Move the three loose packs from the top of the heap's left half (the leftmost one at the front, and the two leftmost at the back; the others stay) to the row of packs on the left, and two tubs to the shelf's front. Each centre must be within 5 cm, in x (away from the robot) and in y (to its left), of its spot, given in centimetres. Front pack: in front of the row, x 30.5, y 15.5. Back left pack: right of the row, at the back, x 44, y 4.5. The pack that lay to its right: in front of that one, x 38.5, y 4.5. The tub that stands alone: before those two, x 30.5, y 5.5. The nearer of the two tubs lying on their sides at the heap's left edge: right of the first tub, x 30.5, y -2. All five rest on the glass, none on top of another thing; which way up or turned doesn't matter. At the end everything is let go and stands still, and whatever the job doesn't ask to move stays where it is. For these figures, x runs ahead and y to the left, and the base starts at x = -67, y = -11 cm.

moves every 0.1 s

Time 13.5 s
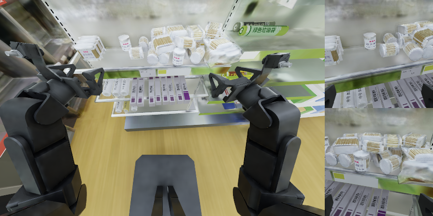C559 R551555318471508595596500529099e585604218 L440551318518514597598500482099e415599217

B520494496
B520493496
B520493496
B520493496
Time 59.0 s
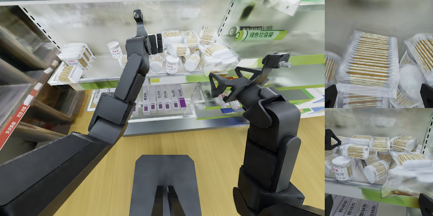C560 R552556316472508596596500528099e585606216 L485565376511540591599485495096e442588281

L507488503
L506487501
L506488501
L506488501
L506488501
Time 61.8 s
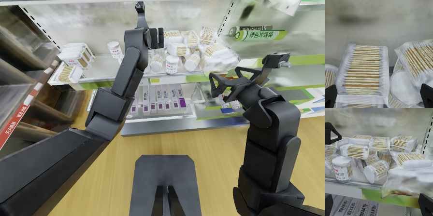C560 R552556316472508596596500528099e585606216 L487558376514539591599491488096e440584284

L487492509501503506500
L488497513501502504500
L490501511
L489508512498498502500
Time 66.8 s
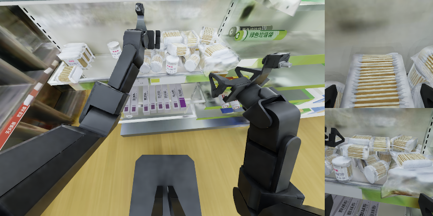C560 R552556316472508596596500528099e585606216 L484563386515538591599498485096e437581287

L499503499
hold
hold
hold
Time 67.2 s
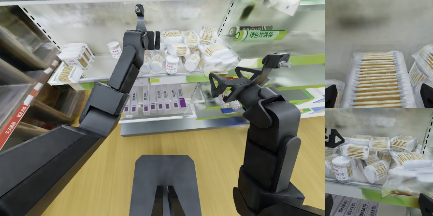C560 R552556316472508596596500528099e585606216 L483564385515539591599498485096e436581286

hold
hold
hold
L500499500500500500460
L500499500500500500460
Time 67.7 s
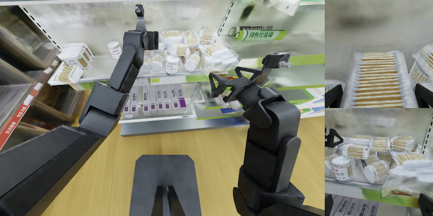C560 R552556316472508596596500528099e585606216 L483564385514539591599498485077e436581286

L500499500500500500460
L500499500500500500460
L500499500500500500460
L500499500500500500460
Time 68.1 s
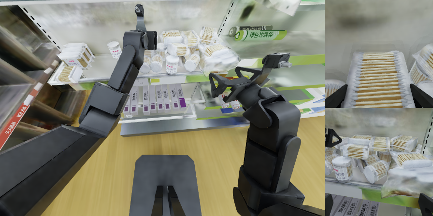C560 R552556316472508596596500528099e585606216 L483564385514539591599498485070e436581286

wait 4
L500489495
L499479490
L485473488501498500490
L473469490504495500490
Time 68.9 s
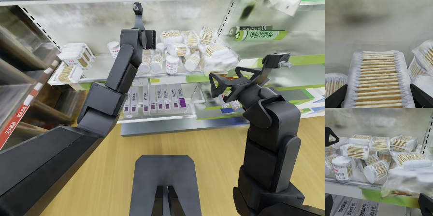C560 R552556316472508596596500528099e585606216 L480562382513542590599498487070e434581286

L475472493505496500490
L474477495505496500490
L470484495504495500490
L462487494504493500490
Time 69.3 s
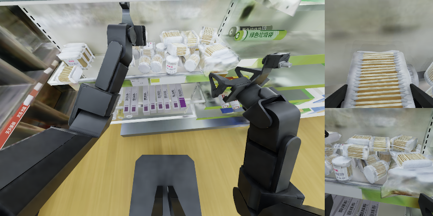C560 R552556316472508596596500528099e585606216 L468558381507540592600499493070e428581284

L474489495503495500490
L477488495503496500490
L473486495504495500490
L461487495504493501490
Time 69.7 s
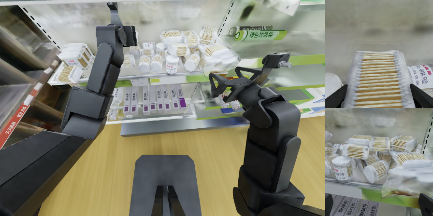C560 R552556316472508596596500528099e585606216 L457558380500539592600499500070e423581281

L459489495504492501490
L462488494504492500490
L465488494504493500490
L464488495504493501490
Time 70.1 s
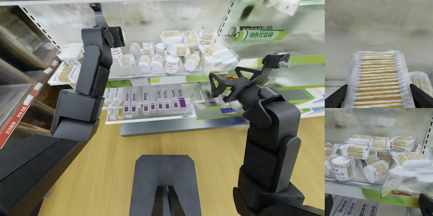C560 R552556316472508596596500528099e585606216 L442558379490538592599500510070e417581277

L462488495504493501490
L465489495504493501490e492501491
L468491495503494500490e494502492
L474493497503495500490
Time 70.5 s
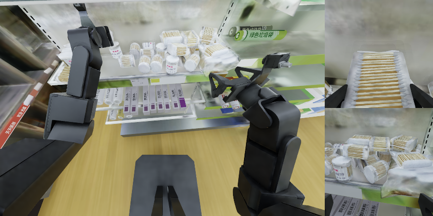C560 R552556316472508596596500528099e585606216 L429557378482535592598500519070e413582273

L477493498502495501490
L480494498502496501490
L485496499501497500490
L487500500
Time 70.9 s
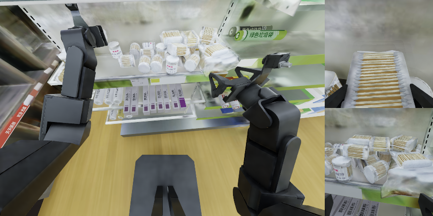C560 R552556316472508596596500528099e585606216 L423556377479533592597500522070e411581272

L490500501
L490501501
L491501501
L491500502
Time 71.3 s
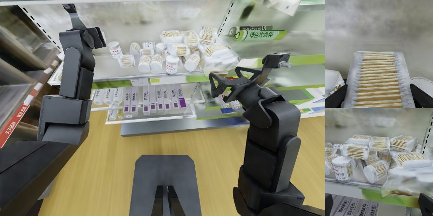C560 R552556316472508596596500528099e585606216 L420558378478533592597500523070e410581271

L491501502
L492500501
L495498500
L498497500
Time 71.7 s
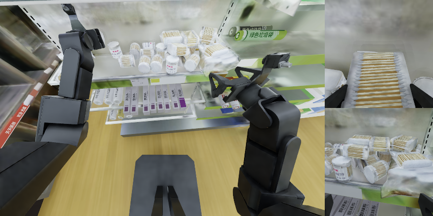C560 R552556316472508596596500528099e585606216 L418559378478534592597500523070e409581270

L499495500
L499496500
L499496500
L499496500
L500496500
L500496500
L500496500
L500497500
L501497500
L501497500
L501497500
L500498500
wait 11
L504511501
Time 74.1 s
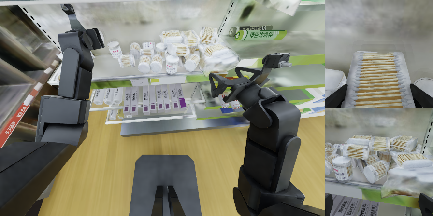C560 R552556316472508596596500528099e585606216 L418559378477532592597500524070e410582270

L507523502501500499490
L509536502
L510542502497500497490
L510533502497500497490
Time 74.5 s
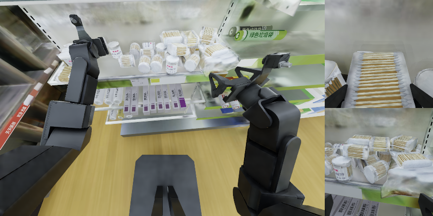C560 R552556316472508596596500528099e585606216 L419568379477531592597500524070e411585267

L506524502
L503520502
L502521501498500499490
L502520500
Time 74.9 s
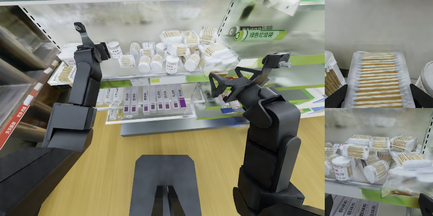C560 R552556316472508596596500528099e585606216 L418573379476531592597500525070e412586266

L504515501
L504513502498500499490
L503513503
L502513504
